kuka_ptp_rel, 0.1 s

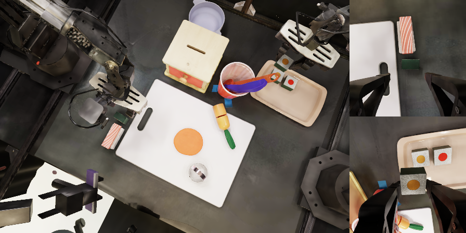R joints -42 7 16 2 63 59, 249 -174 116, 4 6 -100, -19 -98 -7, 35. L joints -1 -3 40 -23 57 108, -71 190 72, -35 1 -94, 9 100 -2, 57. Camera -137 -9 707, 18 8 -98, 43 -90 0

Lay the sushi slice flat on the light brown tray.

R: PTP_REL {A1 1.01, A2 -0.02, A3 2.26, A4 -0.24, A5 -1.22, A6 0.21}
R: GRIP(0.0)
L: PTP_REL {A1 -0.03, A2 -0.16, A3 0.05, A4 0.09, A5 -0.14, A6 -0.14}
L: GRIP(57.6)
